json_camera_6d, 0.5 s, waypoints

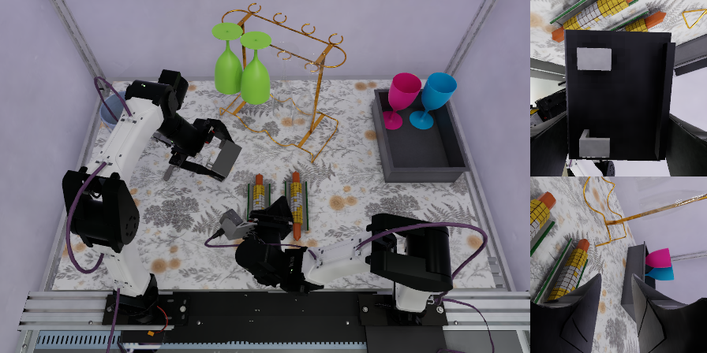R 31 65 894, -7 -80 60, 37 -58 -73, 30. L -100 -40 886, 54 45 71, 44 -87 22, 80. Camera 945, -1 -50 -86
{"right": {"position": [0.031, 0.065, 0.894], "rotation": [-0.926, -0.168, -0.338, 0.371, -0.576, -0.729], "gripper": 0.030}, "left": {"position": [-0.100, -0.040, 0.886], "rotation": [-0.720, -0.194, 0.666, 0.437, -0.873, 0.218], "gripper": 0.080}}

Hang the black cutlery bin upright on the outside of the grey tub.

{"right": {"position": [-0.034, 0.086, 0.888], "rotation": [-0.976, 0.010, -0.218, 0.174, -0.568, -0.805], "gripper": 0.030}, "left": {"position": [-0.057, -0.029, 0.883], "rotation": [-0.683, 0.089, 0.725, 0.292, -0.877, 0.383], "gripper": 0.060}}
